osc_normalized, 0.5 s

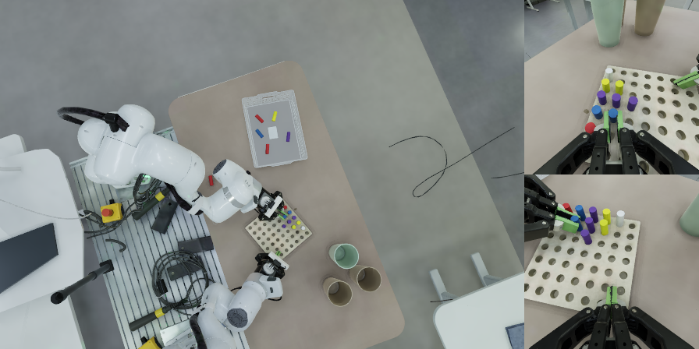R 421 -151 30, 55 34 -76, 53 -85 0, 0. L 495 -17 35, 46 -68 -57, -82 -57 1, 12. Camera 406 -19 1437, 5 13 -99, 94 -35 0

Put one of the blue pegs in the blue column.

[0.000, 0.000, 0.000, 0.000, 0.000, 0.000, 1.00, -0.002, -0.001, 0.000, 0.004, 0.001, 0.001, 0.38]
